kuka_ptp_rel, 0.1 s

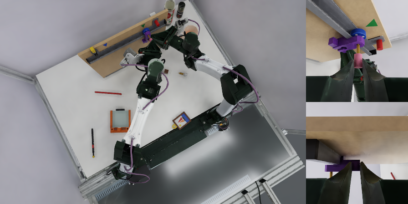R joints 6 109 64 44 -23 90, 524 -151 237, 88 48 1, 0 0 -100, 14. L joints -47 118 103 6 -32 -67, 473 -110 294, 96 -24 -13, -1 -49 87, 15. Camera 166 55 958, 10 -6 -99, -49 -87 1

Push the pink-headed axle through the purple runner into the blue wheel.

R: GRIP(0.0)
L: PTP_REL {A1 0.10, A2 0.18, A3 0.25, A4 -0.06, A5 0.10, A6 0.02}
L: GRIP(0.0)
